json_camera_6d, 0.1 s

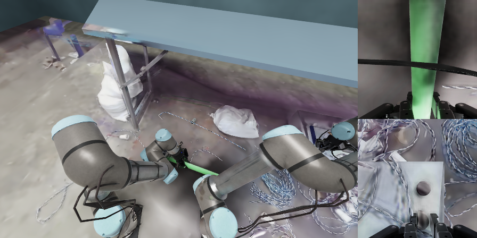R 850 189 903, -3 62 78, -96 -23 15, 24. L 50 293 958, 45 68 58, 36 -73 59, 31. Camera 979, 2 -62 -78
{"right": {"position": [0.850, 0.189, 0.903], "rotation": [-0.276, 0.749, -0.602, -0.961, -0.232, 0.151], "gripper": 0.024}, "left": {"position": [0.050, 0.293, 0.958], "rotation": [-0.821, 0.057, 0.568, 0.355, -0.728, 0.586], "gripper": 0.031}}

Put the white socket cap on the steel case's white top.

{"right": {"position": [0.850, 0.191, 0.906], "rotation": [-0.275, 0.749, -0.603, -0.961, -0.231, 0.151], "gripper": 0.036}, "left": {"position": [0.048, 0.310, 0.973], "rotation": [-0.819, 0.052, 0.572, 0.362, -0.725, 0.585], "gripper": 0.058}}
